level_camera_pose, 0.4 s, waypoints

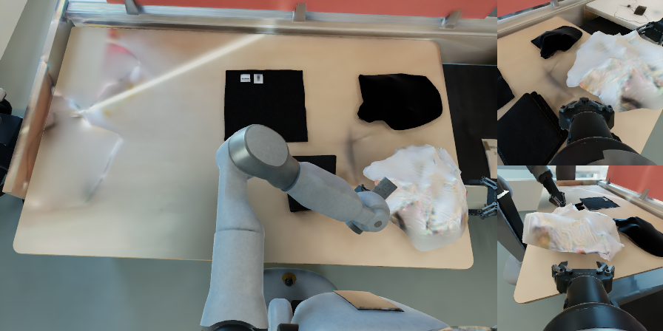R 702 1029 257, -69 70 21, 29 0 96, 91. L 408 1030 268, 38 85 38, 71 0 -71, 0. Camera 1092, 1 94 33, 100 -1 0
R676757314431570521529500596091 L602758317538585538571500429000

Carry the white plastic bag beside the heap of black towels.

R672763315430568520527500596090 L606762316541583537570498428000
